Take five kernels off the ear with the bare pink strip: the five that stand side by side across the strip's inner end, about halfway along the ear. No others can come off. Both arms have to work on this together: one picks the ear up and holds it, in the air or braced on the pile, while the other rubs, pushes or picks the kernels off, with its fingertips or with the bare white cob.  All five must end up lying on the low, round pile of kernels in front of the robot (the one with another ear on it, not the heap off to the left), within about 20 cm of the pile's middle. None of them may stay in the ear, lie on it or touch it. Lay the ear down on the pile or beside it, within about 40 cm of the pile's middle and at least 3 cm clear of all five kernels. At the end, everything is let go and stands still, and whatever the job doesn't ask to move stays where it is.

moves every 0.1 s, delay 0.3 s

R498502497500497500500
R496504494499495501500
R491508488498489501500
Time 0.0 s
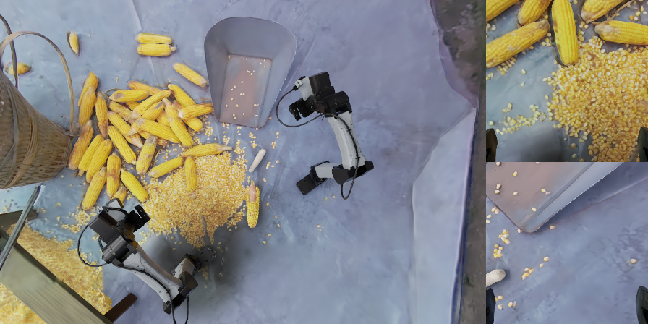C578 R557757367473588538583501556098 L394758258474589538582499557098

R486509482498484503500
R481510475498478504500
R479509471499474506500
R477509470499472507500
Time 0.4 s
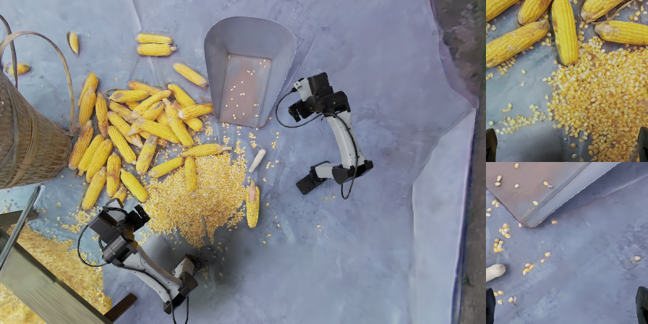C578 R556761366473590534580502560098 L394758258474589538582499557098

R475510469499470507500
R474510470499470507500
R474510470499470508500
R475510470499470508500
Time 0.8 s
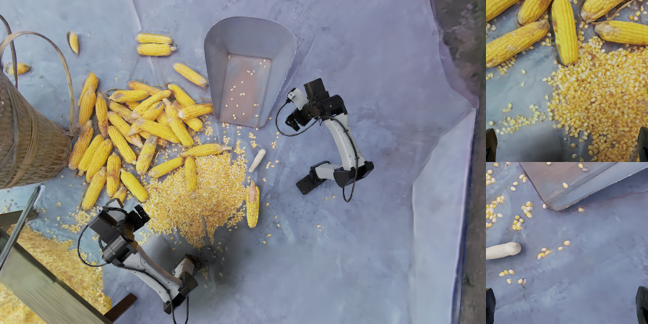C578 R551767358465591521565508575098 L394758258474589538582499557098

R475510469499470509500
R475510470499470509500
R476509470498471509500
R476510470498471509500
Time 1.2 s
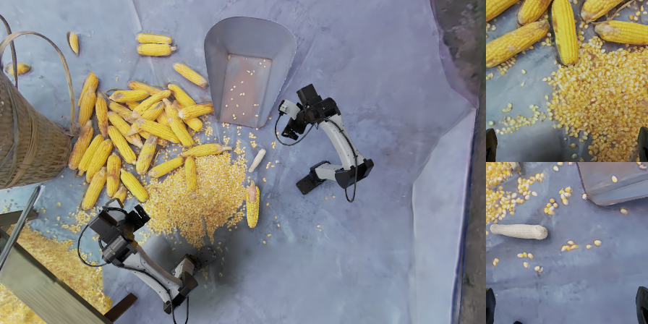C578 R545774349458591504542515590098 L394758258474589538582499557098

R476512470497471509500
R476514471496471509500
R476514471496472508500
R476514471496472509500
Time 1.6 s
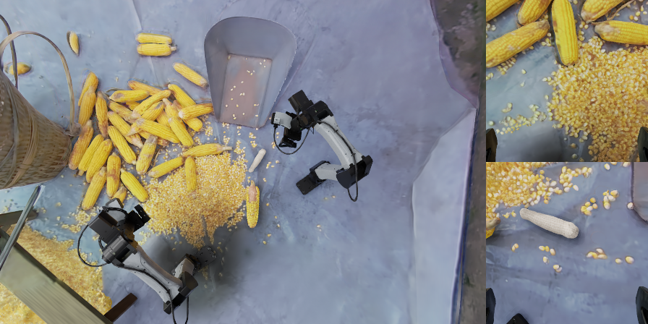C578 R539779339455589488514521597098 L394758258474589538582499557098

R477514471495472509500
R477514471495472508500
R477514470495472508500
R477514470495473509500
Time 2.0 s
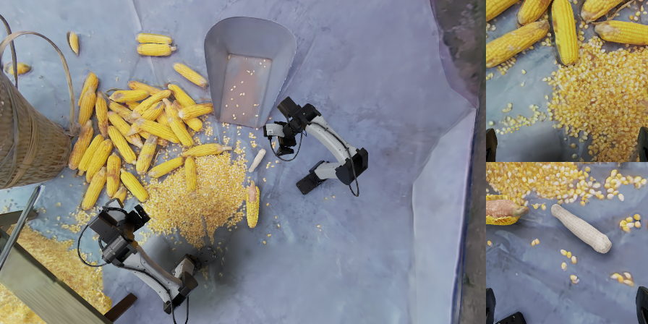C578 R533785331458586470486526595098 L394758258474589538582499557098

R478515470494473509500
R479515470493473509500
R479514470493473509500
R479514470493473509500
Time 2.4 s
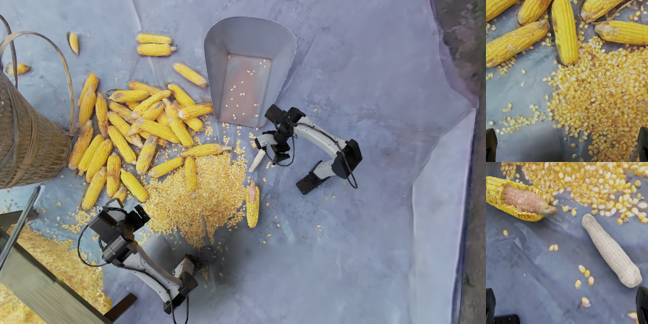C578 R526792322466582455459531586098 L394758258474589538582499557098

R478514471494473509500
R476512472494474510500
R474510474494474511500
R472508475494474512500
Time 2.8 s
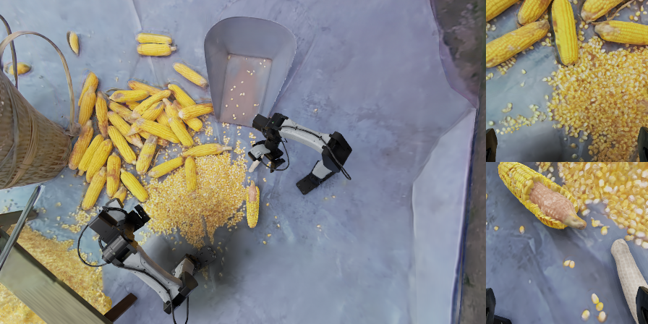C578 R522799312480578440437536569098 L394758258474589538582499557098

R472508475493474512500
R473508476493476512500
R477506478493478511500
R481503481494482510500
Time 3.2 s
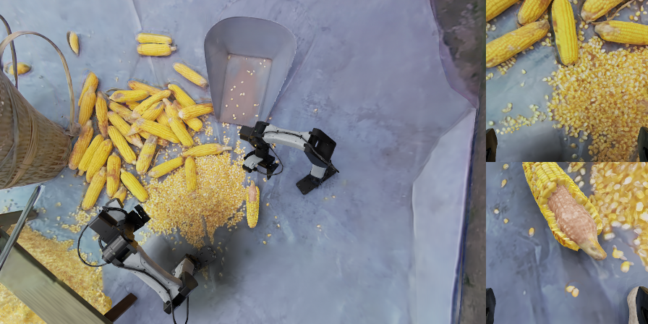C578 R516806303495573432420538546098 L394758258474589538582499557098

R482501484495485509500
R484500487495488508500
R485499489495490507500
R487499490495492506500
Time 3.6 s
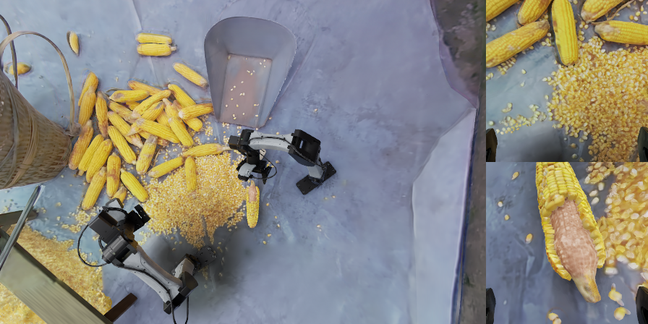C578 R511811297508570429410536525098 L394758258474589538582499557098

R488498490496493506500
R488498490496493506500
R488498491496493505500
R488498492496494505500
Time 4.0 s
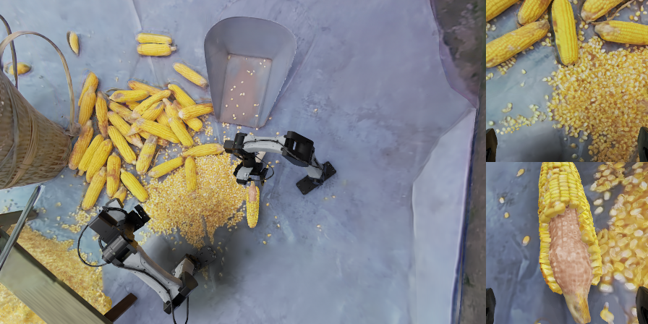C578 R509813294513569428407534515098 L394758258474589538582499557098

R490498494496496504500
R491496495497498504500
R492495496497499504500
R492494496497499504500
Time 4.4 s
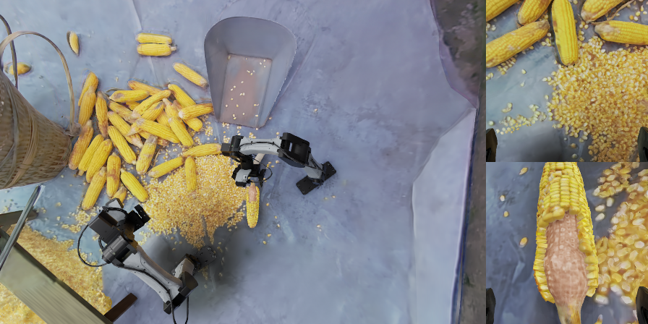C578 R508814292517568428406533509098 L394758258474589538582499557098

R492494496497499504500
R492495496497499503500
R494496496498500502500
R496498497
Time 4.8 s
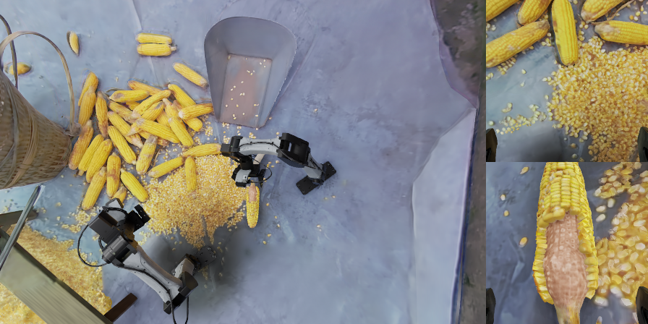C578 R507814292517568428406532508098 L394758258474589538582499557098

R498499499
hold
hold
hold
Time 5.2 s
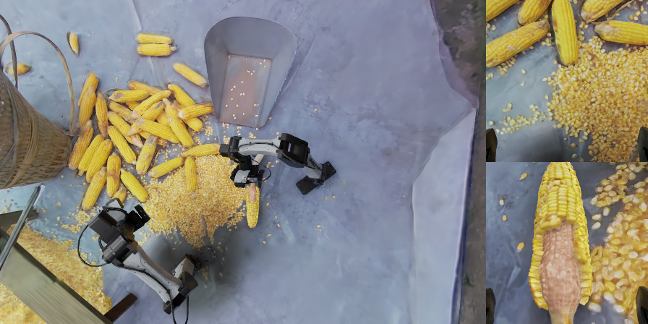C578 R506813291516567427405530507098 L394758258474589538582499557098

R502500497497500500500
R505501493495500500500
R509506487493501500487
R513512482492501500487
R514518482494501499493
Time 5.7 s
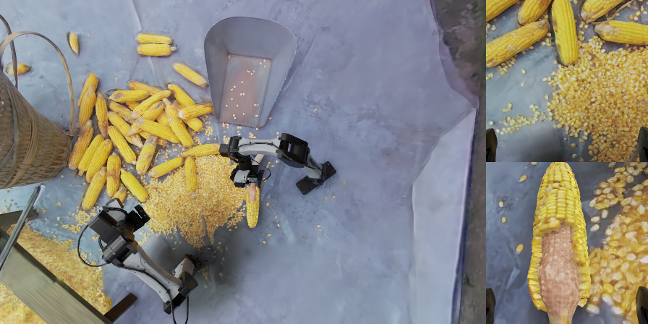C578 R505812291515566426405529506098 L394758258474589538582499557098

R511516485496500499500
R509514489497501499500
R508510493
R509511494499501497500
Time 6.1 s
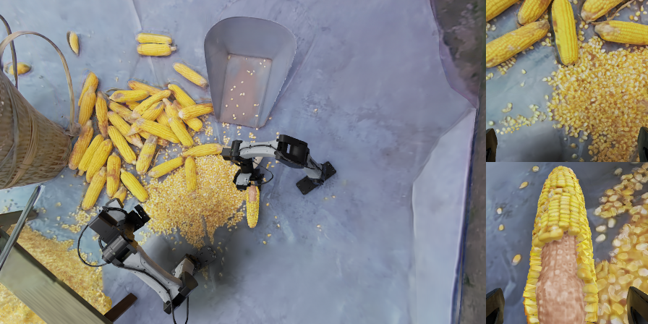C578 R507817286514561422404528505086 L394758258474589538582499557098

R508511494499501497500
R509512494500501496500
R509513494500501496500
R509512495500501496500
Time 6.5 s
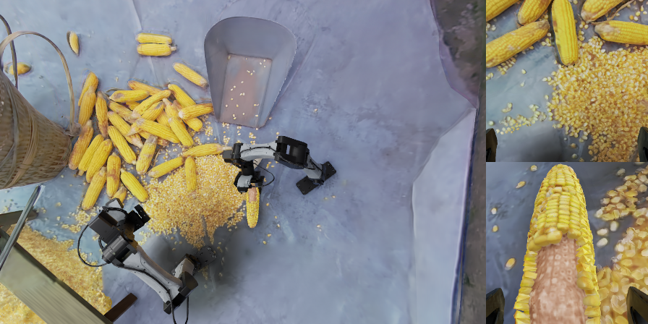C578 R508819284513560421404526504085 L394758258474589538582499557098

R509511495500501495500
R509511495499501495500
R508509496500501496500
R508507497500501496500
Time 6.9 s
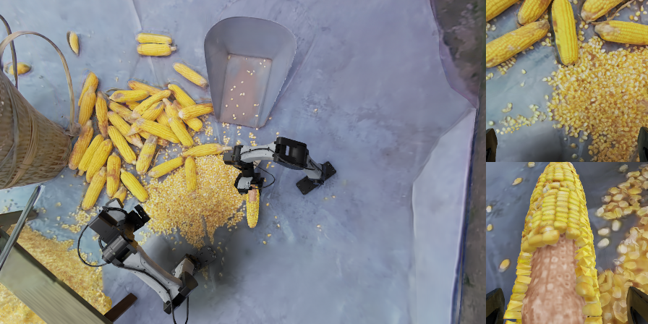C578 R508822283513560421404526504085 L394758258475589538582499557098

R508505498500501496500
R508505499500501497500
R508505499500501497500
R508505499500501497500
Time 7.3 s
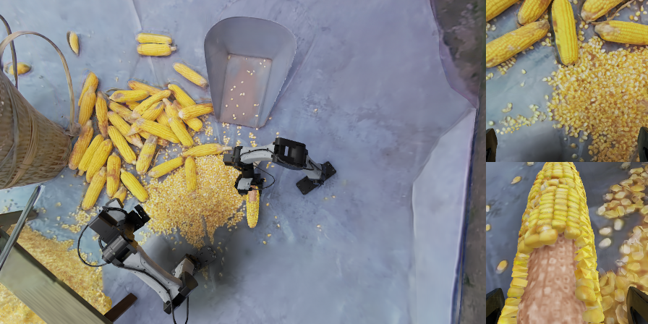C578 R508823282514560421404527504085 L394758258475589538582499557098

R505503499
R504502500
R503502501
R503502501
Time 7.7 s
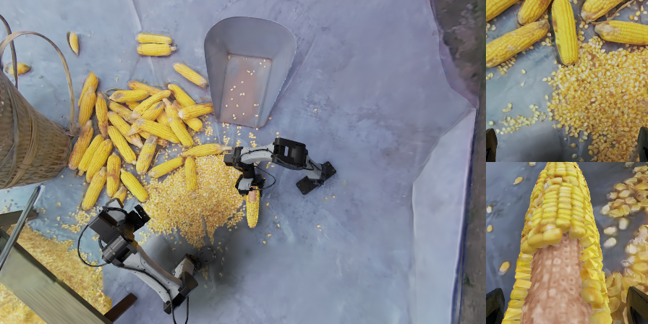C578 R509824282514559420404528504085 L394758258475589538582499557098

R502502502
R502502502
R502502502
R502501502
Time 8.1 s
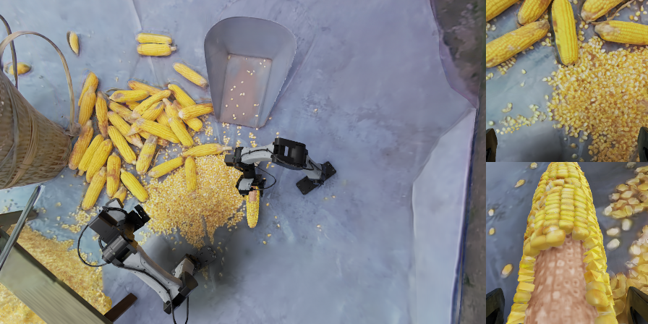C578 R510824281514558420405530505085 L394758258475589538582499557098

R502501502
R501501502501500500460 L505502502501502500460
R501501502501500500460 L509504503502504501460
R499494501500500500460 L519507506504509502460
R497488501500500501460 L529506509507514504476
R493478502500501501460 L538507512509518504488
R489468503500502502460 L542509513510520504500
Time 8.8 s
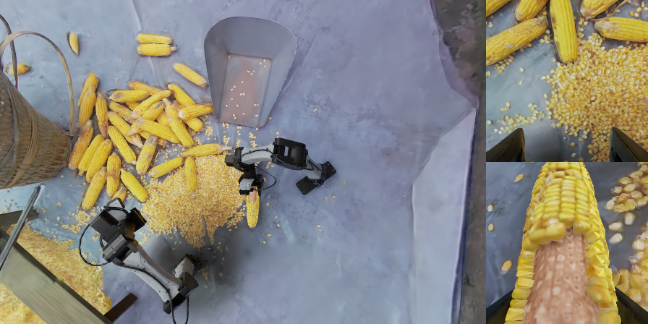C578 R510825282515559421405530505061 L395760258476589538583499556054

R485469502499502505490 L532507510508516503500
R471460503496506510490 L532508510507516503500
R462452503494509512490 L534509513508518503500
R463453501493509512490 L531508510506516502500
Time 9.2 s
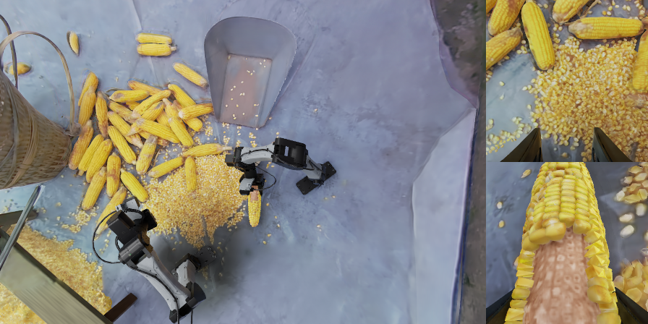C578 R512824283519562424407536505061 L405764262479585548591499542036

R458452504493512513490 L530507509507515502500
R455452505492515513490 L530507510507516503500
R452451506491516513490 L532509509507516503500
R448450506490516514490 L533509510507516503500
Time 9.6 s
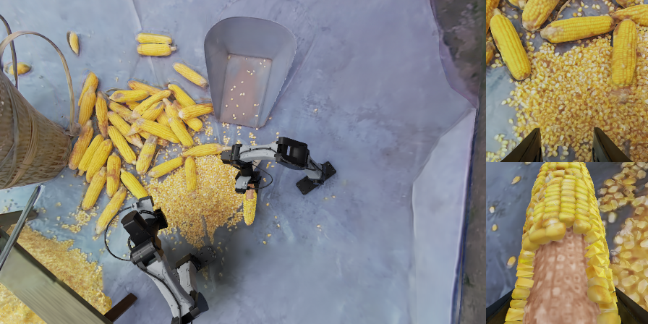C578 R506818285515565426406532510061 L414768265484581556596500527036

R445449506489515515490 L534509510507517503500
R448451505489514514490 L531509509507516503500
R448457506488512512490 L532510509507516503500
R448464507488510510490 L535511509508517503500
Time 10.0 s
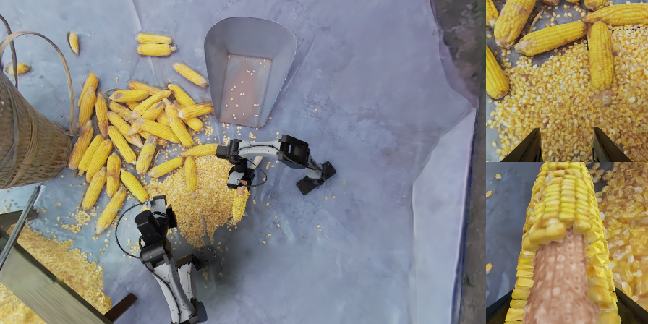C578 R496813289502568427406526522061 L424772268491576564599502511036

R454471505487508509490 L530509507506515503500
R456479505487505506490 L531511507506516503500
R454482505488503506490 L534512510508517504500
R461481503488502507490 L528510507506514504500
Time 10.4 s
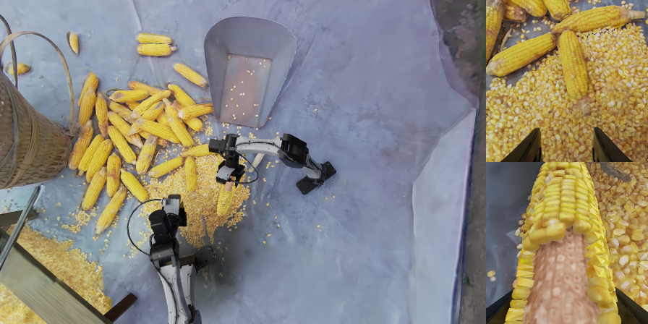C578 R482807293488568428407518532061 L435776272501571570600504494036

R468485502488502507490 L527512506505513504500
R470488501488501507490 L529513509507514504500
R472493500488501508490 L529519509505513504500
R479498498488500507490 L524522508504509504500
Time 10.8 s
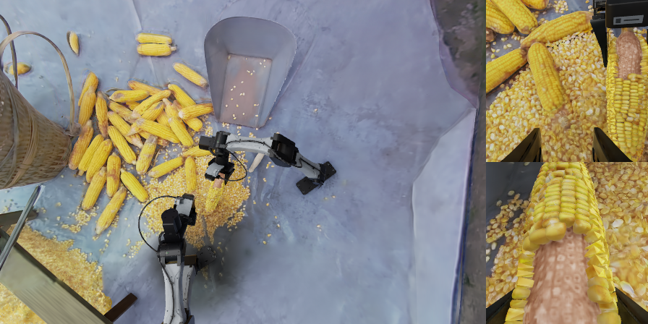C578 R471809297486568428408518535061 L445780275511567574597508478036

R485492497488500507490 L514515505502505503500
R486492496490500507490 L509516505500502502500
R488495497491500507490 L507514507
R488497497492500507490 L507517506
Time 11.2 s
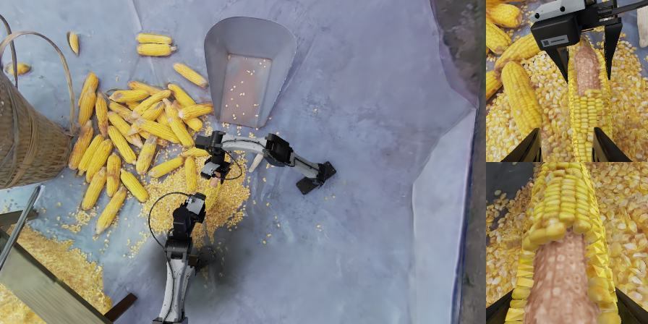C578 R467812298486566427409520536061 L455786278520562576593511466036

R491498497492500506490 L506516504
R494499496492500504490 L505512504
R495500496492500503490 L504509504
R495500496493499503490 L504508503
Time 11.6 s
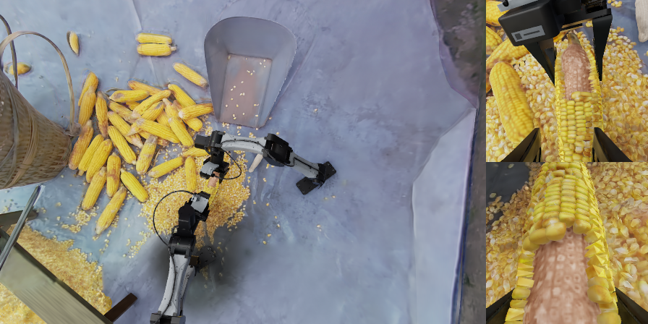C578 R465813298483565426408517536061 L457791280521563575592513464036

R496500497493499502490 L503507502
R496500497493499502490 L504507502
R495500496493499503490 L504507503
R495500496493499503490 L503505502
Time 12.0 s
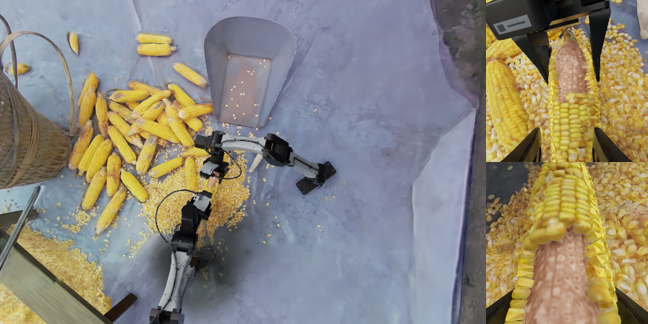C578 R465813298483564425408517536061 L459795281520563575592513464036

R495500496493499502490 L501503501
R496499497494499502490
R496498498496499503490
R496498499499499503490
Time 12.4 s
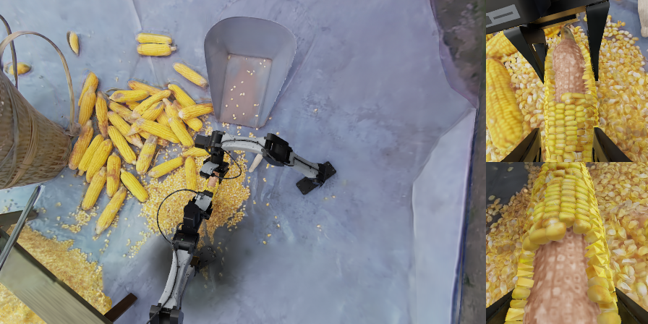C578 R465813298482563424408518536061 L459797282520563575592513464036

R496498499
R496497499
R497498499
R498498499
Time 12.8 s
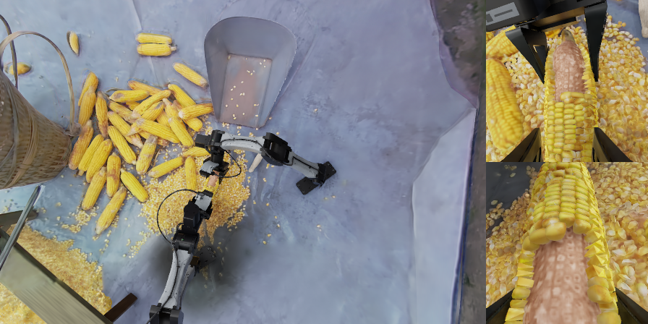C578 R464813298482560422408519535061 L459797282520563575593513465036

R498498499
R499498499
R499498499
R499498499
R499498499
R499498499
R500498500
R500498500
hold
